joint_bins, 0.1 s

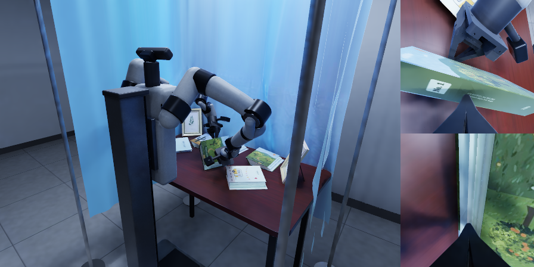R joints -44 63 -87 -114 -59 4 -12, 343 -95 27, 41 49 -77, 28 73 62, 0. L joints -62 32 -70 -94 34 37 -64, 371 -32 137, -41 -51 -76, -91 14 40, 0. Camera -636 -760 626, 72 60 -34, 64 -77 0

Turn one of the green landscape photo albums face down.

127 129 127 127 127 129 128 0 127 124 128 129 128 131 127 0
